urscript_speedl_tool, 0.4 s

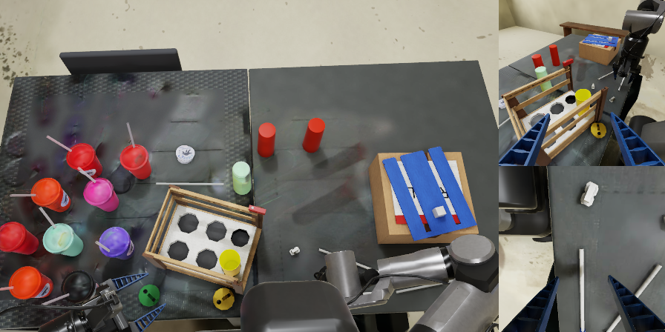R 209 1246 132, 0 100 0, -8 0 100, 64. L -222 991 109, 78 34 53, 56 0 -83, 75. Camera 1308, -1 92 38, 100 1 0

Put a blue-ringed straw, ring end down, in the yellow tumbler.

speedl(in_tool([-0.009, -0.005, 0.006, 0.01, -0.02, 0.02]), a=5) # right
rq_move(92) # right
speedl(in_tool([0.000, 0.000, 0.000, 0.00, 0.00, 0.00]), a=5) # left
rq_move(63) # left
